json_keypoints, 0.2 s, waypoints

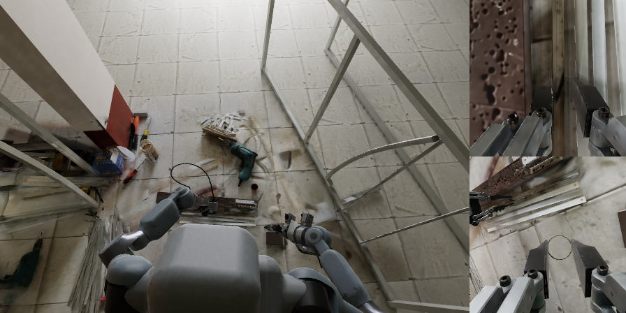R 268 -181 179, 25 56 -79, -18 -78 -61, 23. L 374 82 17, 3 -45 -89, -100 3 -5, 18. Camera 22 -42 1428, 44 3 -90, 5 -100 0
{"right": {"points": [238.1, -248.3, 273.5, 271.8, -164.5, 191.6, 264.2, -197.5, 165.9]}, "left": {"points": [369.8, 136.1, 123.6, 355.1, 82.5, 15.6, 392.8, 81.3, 17.7]}}

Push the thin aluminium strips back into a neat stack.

{"right": {"points": [238.0, -248.1, 273.6, 271.5, -165.1, 191.1, 264.3, -196.6, 166.5]}, "left": {"points": [372.6, 133.4, 127.0, 358.1, 79.1, 19.3, 396.0, 78.0, 21.5]}}
